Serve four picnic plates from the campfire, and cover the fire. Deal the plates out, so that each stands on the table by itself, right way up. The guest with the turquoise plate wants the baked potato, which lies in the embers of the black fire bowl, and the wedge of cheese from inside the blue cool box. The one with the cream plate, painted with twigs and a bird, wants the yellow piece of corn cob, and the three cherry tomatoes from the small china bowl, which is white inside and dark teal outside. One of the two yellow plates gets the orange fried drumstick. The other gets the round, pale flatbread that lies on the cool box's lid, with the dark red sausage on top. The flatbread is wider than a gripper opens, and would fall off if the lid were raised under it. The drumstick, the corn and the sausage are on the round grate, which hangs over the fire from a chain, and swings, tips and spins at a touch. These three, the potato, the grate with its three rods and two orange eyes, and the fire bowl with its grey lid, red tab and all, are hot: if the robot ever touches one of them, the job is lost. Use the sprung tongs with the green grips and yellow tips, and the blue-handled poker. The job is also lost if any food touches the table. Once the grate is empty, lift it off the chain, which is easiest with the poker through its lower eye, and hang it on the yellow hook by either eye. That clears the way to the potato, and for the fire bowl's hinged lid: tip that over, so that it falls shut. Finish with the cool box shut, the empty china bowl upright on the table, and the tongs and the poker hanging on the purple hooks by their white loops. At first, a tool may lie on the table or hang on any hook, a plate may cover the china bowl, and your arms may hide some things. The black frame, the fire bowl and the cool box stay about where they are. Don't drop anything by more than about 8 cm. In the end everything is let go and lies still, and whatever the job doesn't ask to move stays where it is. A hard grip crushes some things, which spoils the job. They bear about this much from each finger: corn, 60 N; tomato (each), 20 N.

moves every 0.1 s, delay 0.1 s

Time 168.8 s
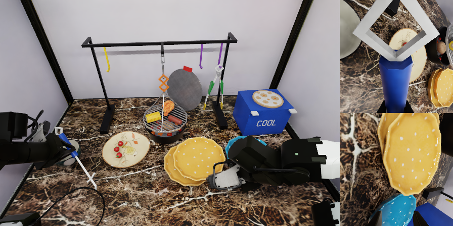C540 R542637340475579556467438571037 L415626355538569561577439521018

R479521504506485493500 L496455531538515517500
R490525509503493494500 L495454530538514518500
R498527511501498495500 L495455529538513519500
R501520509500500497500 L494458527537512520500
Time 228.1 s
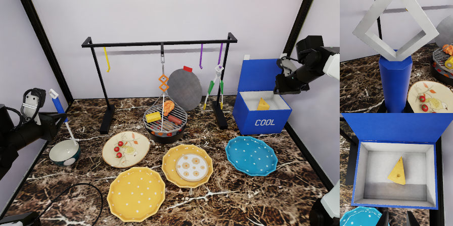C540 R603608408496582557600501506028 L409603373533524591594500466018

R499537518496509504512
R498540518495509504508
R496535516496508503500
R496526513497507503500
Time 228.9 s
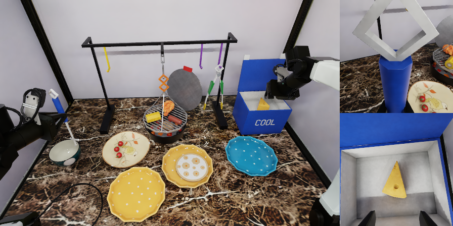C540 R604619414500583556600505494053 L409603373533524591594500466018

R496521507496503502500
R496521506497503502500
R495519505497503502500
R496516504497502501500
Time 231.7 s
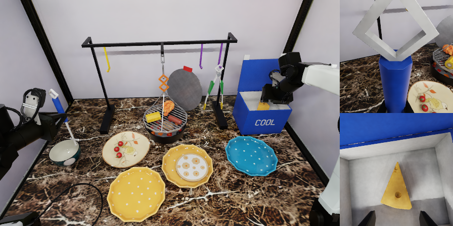C540 R603627417500585553599507489053 L409603373533524591594500466018

R500524516
R501521516
R501519516
R500519515
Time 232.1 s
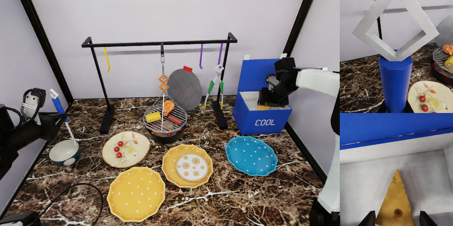C540 R603634421500585552599507489053 L409603373533524591594500466018

R500514512
R500508509
R500503506
R500500505
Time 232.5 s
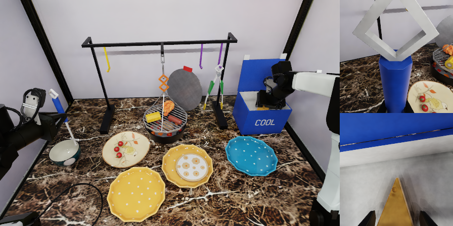C540 R603638423500585552599507489053 L409603373533524591594500466018

R500501504501501500495
R500501503501501500495
R500502502500501500492
R500501501500500500492
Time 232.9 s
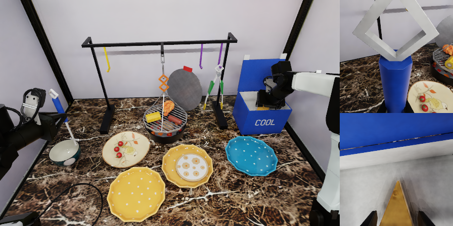C540 R603638424500585553599507489048 L409603373533524591594500466018

R501500501500500500492
R501500500500500500492
R501500500500500500492
R501500500500500500495
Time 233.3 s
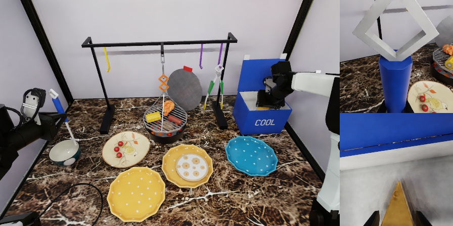C540 R603638424500585553599507489043 L409603373533524591594500466018

R501500500500500500506
R501494499
R501489497
R501480496
R501472494
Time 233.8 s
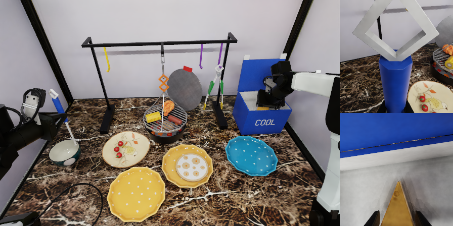C540 R603638424500585553599507489043 L409603373533524591594500466018

R501462492
R500455489
R501455487
R501456486
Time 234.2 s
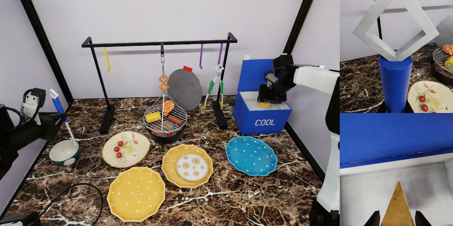C540 R603631425500585553599507489043 L409603373533524591594500466018

R501466485
R501474486
R501479487
R501481490
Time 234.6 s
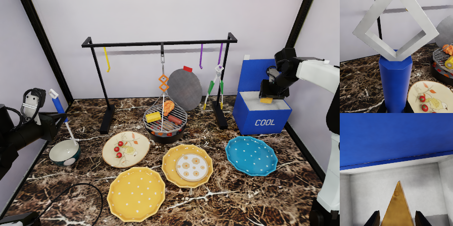C540 R603626424500586552599507489043 L409603373533524591594500466018

R501480491
R501479492
R501480494
R501485496
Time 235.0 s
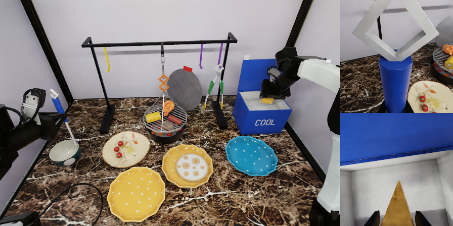C540 R603624422500586552599507489043 L409603373533524591594500466018

R501493499
R501502500
R501506500
R500506501
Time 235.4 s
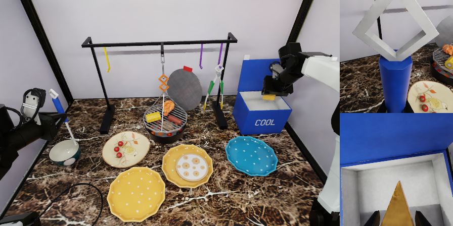C540 R603620422500584554599507489043 L409603373533524591594500466018

R500505501
R500505501
R500505501
R500505501
R500505501
R500505501
R500505501
R500505501
R500504501
R500504501
R500502501
hold
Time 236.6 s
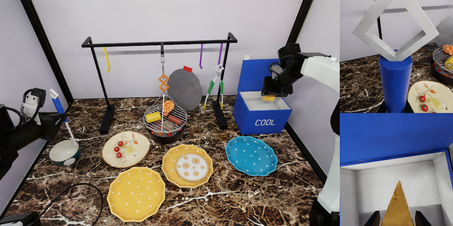C540 R603621422500585553599507489043 L409603373533524591594500466018

hold
hold
R501496489499510499500
R502493478499519498500
R497490456499529497500
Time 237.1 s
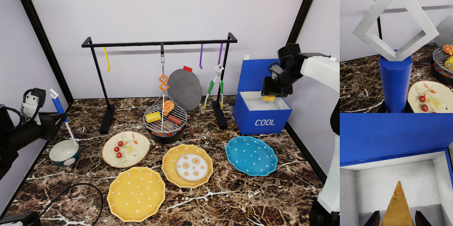C540 R603621422501585553599507486043 L409603373533524591594500466018

R488486435500534497500
R481487421502536497500
R479490418504537497500
R482508419503537497500
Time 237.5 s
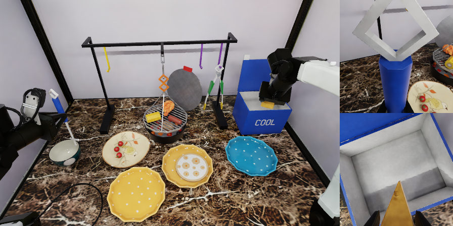C540 R596620406516585550593504463043 L409603373533524591594500466018

R485524420501536497500
R487539423500535497500
R489543426500534497500
R489546435502532497500
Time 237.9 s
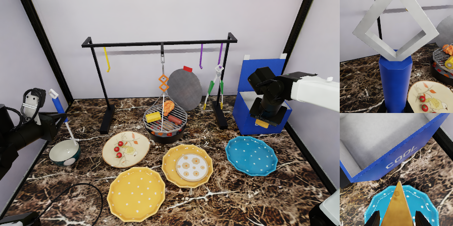C540 R586627384529585543580504440043 L409603373533524591594500466018

R489548443503529497500
R494546456503522497500
R498546467501515496500
R507542478499509494500
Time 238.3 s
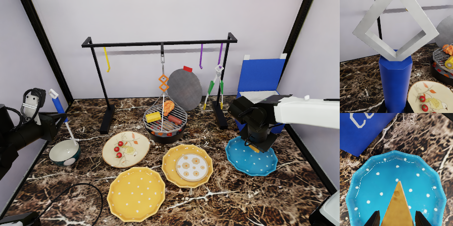C540 R579642368536586536566503425043 L409603373533524591594500466018

R511536484497504492500
R512523489498502492500
R511511492499501493500
R510504493500501494500
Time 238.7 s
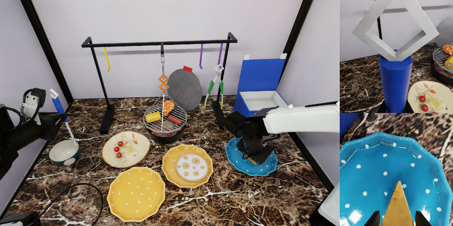C540 R579652365539586531563500422043 L409603373533524591594500466018

R511502492500500494500
R512502491499500493500
R512502490499500493500
R511500492499500494500
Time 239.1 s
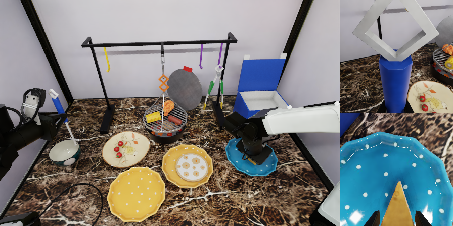C540 R579653365540586532562500422043 L409603373533524591594500466018

R508499494499500496500
R505498497
R503498497
R502498497
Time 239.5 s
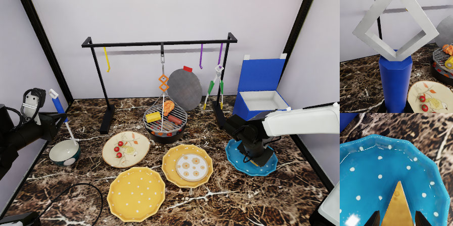C540 R581653364543584532563498422043 L409603373533524591594500466018

R501498498
hold
hold
hold
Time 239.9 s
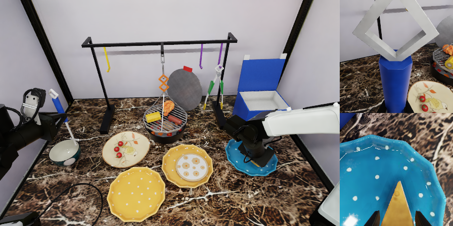C540 R581653363544584531562497422043 L409603373533524591594500466018

hold
hold
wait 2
R499505500500500500490
R499510500
